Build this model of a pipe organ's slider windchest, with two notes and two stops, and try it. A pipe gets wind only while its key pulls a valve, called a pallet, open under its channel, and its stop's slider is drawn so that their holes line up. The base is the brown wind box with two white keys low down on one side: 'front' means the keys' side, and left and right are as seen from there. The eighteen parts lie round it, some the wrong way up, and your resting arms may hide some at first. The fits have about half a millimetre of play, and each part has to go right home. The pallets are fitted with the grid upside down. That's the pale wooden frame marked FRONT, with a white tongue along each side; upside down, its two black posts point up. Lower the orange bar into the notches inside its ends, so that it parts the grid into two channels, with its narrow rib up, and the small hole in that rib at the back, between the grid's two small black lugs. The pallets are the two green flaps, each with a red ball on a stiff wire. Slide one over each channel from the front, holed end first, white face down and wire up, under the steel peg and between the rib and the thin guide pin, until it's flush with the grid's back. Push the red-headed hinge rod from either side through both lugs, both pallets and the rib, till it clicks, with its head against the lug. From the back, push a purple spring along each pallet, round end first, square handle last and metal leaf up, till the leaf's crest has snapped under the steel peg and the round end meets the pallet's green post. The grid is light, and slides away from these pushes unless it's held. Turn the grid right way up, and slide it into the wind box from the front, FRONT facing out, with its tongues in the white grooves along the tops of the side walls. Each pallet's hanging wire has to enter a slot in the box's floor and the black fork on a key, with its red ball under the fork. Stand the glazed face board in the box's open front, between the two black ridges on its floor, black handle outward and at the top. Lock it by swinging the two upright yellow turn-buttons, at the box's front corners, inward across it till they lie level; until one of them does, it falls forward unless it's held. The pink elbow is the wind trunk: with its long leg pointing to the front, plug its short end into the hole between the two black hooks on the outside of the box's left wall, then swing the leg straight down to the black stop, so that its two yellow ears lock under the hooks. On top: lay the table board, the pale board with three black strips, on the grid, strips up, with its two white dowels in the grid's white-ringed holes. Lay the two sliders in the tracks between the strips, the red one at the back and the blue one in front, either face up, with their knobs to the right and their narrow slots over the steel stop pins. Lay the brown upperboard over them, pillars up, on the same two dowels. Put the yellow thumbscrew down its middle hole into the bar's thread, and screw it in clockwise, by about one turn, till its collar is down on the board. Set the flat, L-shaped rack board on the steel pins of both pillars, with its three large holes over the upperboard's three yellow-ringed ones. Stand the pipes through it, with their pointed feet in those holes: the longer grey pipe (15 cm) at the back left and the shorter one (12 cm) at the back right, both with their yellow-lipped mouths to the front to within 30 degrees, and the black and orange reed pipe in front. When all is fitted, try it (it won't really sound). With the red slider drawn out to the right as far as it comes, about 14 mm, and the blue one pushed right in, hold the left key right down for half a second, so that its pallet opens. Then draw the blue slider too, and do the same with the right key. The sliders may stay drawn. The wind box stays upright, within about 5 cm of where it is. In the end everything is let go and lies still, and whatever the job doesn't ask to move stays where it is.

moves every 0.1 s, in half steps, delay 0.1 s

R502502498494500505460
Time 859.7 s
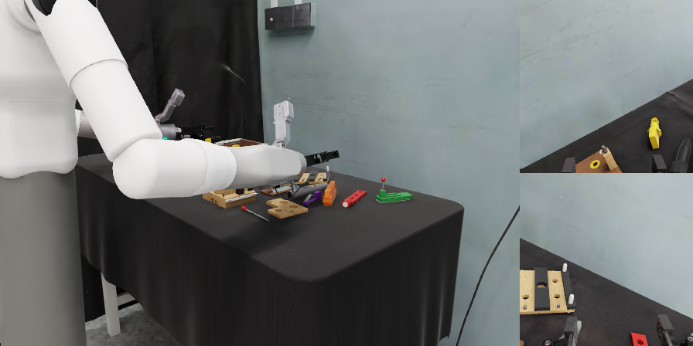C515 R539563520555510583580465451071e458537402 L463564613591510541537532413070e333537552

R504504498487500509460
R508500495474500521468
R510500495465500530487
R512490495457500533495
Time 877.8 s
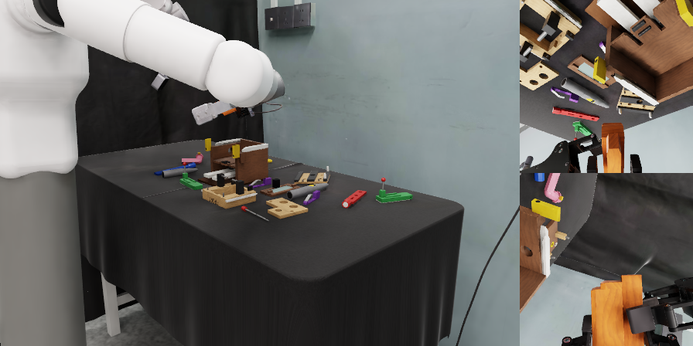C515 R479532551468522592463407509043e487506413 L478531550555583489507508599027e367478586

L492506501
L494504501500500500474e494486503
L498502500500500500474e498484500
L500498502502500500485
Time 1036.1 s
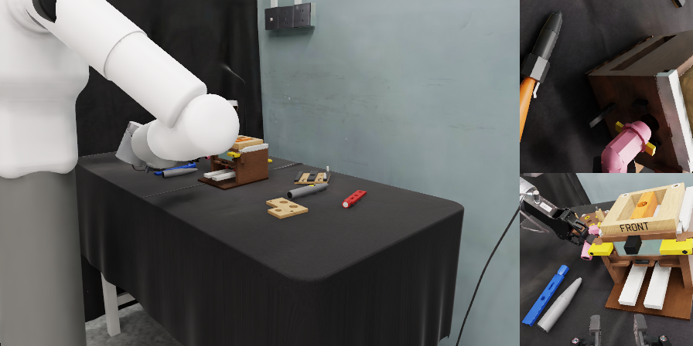C515 R452563532529528591586534462030e476524408 L463576585542575449526436428020e373495582

L509500489502500498490
L509500487
L505502489
L505502493
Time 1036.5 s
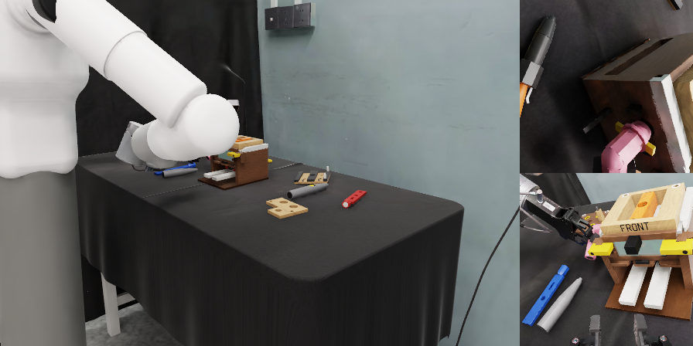C515 R452563532529528591586534462030e476524408 L465576584543575450525437427020e373495582

L505502493e510488499
L505500491e510486499
L504502498
L505500493
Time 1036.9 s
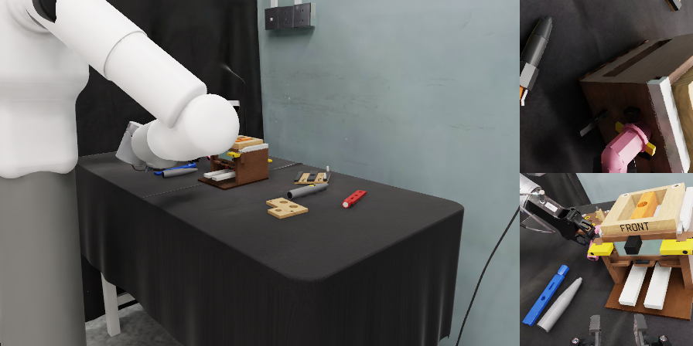C515 R452563532529528591586534462030e476524408 L466576583543575450525436427020e374494582

L507500491
L507500491
L500500500
hold
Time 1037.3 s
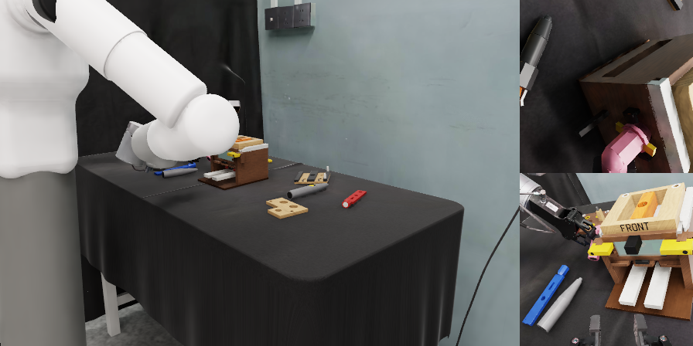C515 R452563532529528591586534462030e476524408 L466576583543575450526437427020e374494582

hold
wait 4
L502500498
L504500496
L502500496
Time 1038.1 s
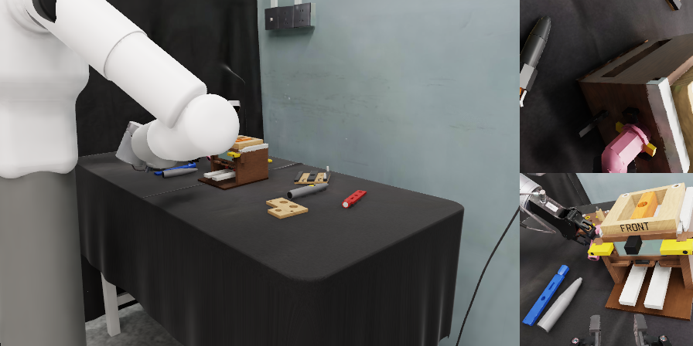C515 R452563532529528591586534462030e476524408 L466576583543575450525437427020e374494582

L500498496
L500500496
L500502498
L500502500e508488499
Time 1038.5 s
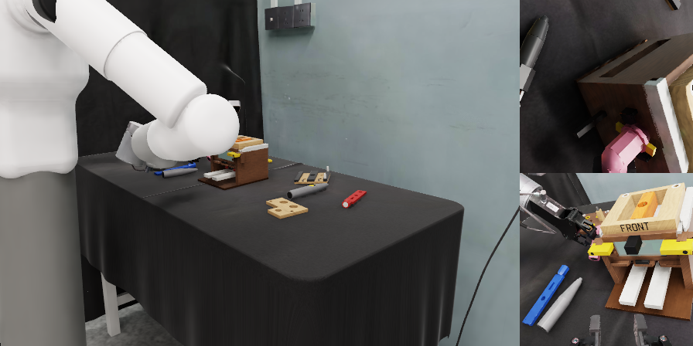C515 R452563532529528591586534462030e476524408 L466576582543575450525437427020e374493582

L500502500e510488499
L500502504
L500500504
hold
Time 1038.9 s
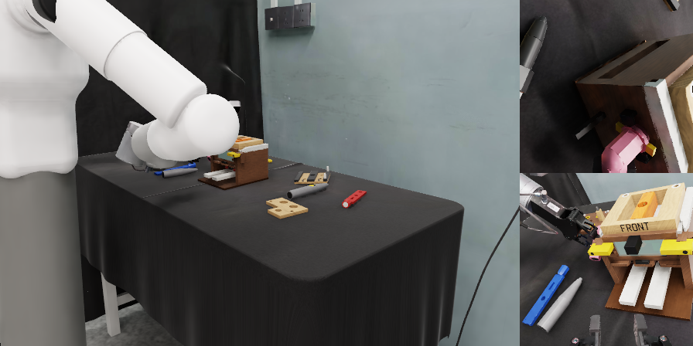C515 R452563532529528591586534462030e476524408 L466577582543574449525436427020e375492581

L500498504
L498498502
L498496502
L498498500e500486504
